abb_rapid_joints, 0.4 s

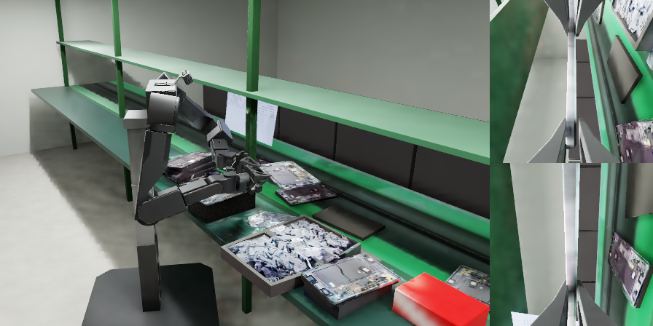R joints 11 16 5 -117 -105 -14 3, 401 -188 202, 97 26 -1, -1 0 -100, 8. L joints 43 -22 -95 105 -48 8 -54, 379 -72 202, 83 -56 -1, -1 0 -100, 11. Camera 95 -1756 842, 13 93 -34, 99 -13 0
T_ROB_R: MoveAbsJ [11.1,15.7,5.0,-117.2,-105.1,-14.4,2.9], vmax, fine, tool0;
T_ROB_R: g_MoveTo 7.7;
T_ROB_L: MoveAbsJ [43.5,-22.0,-95.0,105.2,-47.6,8.5,-53.9], vmax, fine, tool0;
T_ROB_L: g_MoveTo 10.6;

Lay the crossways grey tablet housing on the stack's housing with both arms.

T_ROB_R: MoveAbsJ [11.0,15.7,5.0,-117.2,-105.0,-14.7,2.9], vmax, fine, tool0;
T_ROB_R: g_MoveTo 29.8;
T_ROB_L: MoveAbsJ [43.5,-22.1,-94.9,105.2,-47.6,8.4,-53.8], vmax, fine, tool0;
T_ROB_L: g_MoveTo 0.0;
